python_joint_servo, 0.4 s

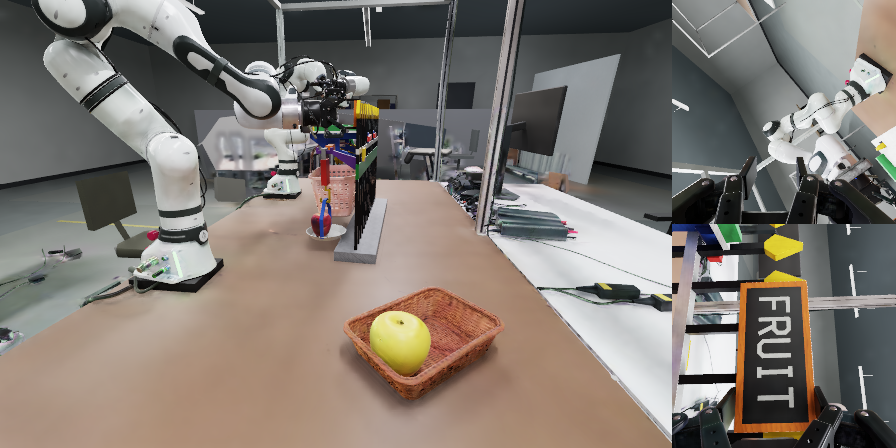R joints 41 -38 -12 -157 -154 146 61, 472 -292 469, 96 30 -1, 1 0 100, 74. L joints -72 -30 42 -132 -65 96 -130, 252 153 580, -56 -82 -9, 50 -24 -83, 43. Camera 556 -1301 454, -14 94 -32, 99 14 0
right.servo_j([0.709, -0.659, -0.213, -2.746, -2.694, 2.547, 1.069])
right.gripper.move(0.074)
left.servo_j([-1.255, -0.528, 0.726, -2.297, -1.129, 1.676, -2.268])
left.gripper.move(0.043)

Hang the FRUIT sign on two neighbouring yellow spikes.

right.servo_j([0.713, -0.665, -0.215, -2.766, -2.697, 2.526, 1.079])
right.gripper.move(0.034)
left.gripper.move(0.044)
